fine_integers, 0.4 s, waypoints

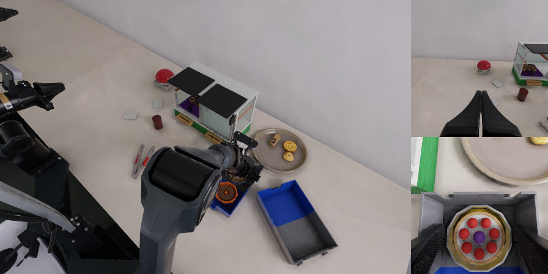R 422 -234 34, 47 2 -89, 4 -100 0, 94. L 180 313 242, 97 4 -23, 4 -100 -1, 0. Camera 44 -403 698, 48 40 -78, 65 -76 0
42166,-23375,3439,-30379,-610,-7502,9352,17992,31297,24190,-24356,-355,-19365,0

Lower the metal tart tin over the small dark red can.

41546,-23523,2820,-30436,-622,-7243,9423,17985,31297,24199,-24354,-362,-19371,0
